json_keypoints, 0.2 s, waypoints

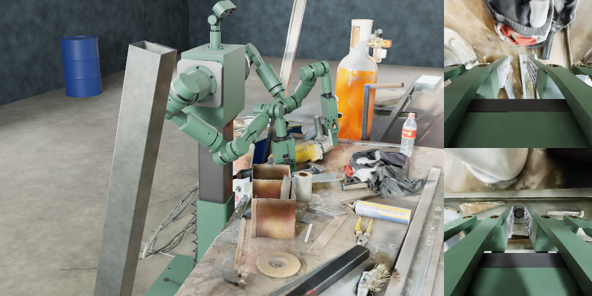R 369 51 27, 13 9 -99, -81 -56 -16, 18. L 536 220 191, 18 9 -98, 47 -88 0, 32. Base. Camera 718 -1845 892, -31 89 -34, 95 33 0
{"right": {"points": [353.4, 39.6, 145.5, 384.4, 61.1, 30.1, 353.5, 39.9, 24.0]}, "left": {"points": [514.6, 208.6, 308.0, 548.4, 197.1, 190.6, 524.0, 242.9, 190.5]}, "base": [0.0, 0.0, 0.000]}

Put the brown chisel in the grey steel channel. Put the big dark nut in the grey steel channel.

{"right": {"points": [352.3, 38.5, 144.3, 377.4, 55.9, 27.7, 358.0, 42.6, 23.9]}, "left": {"points": [514.6, 208.5, 308.0, 548.4, 196.9, 190.5, 524.0, 242.7, 190.4]}}
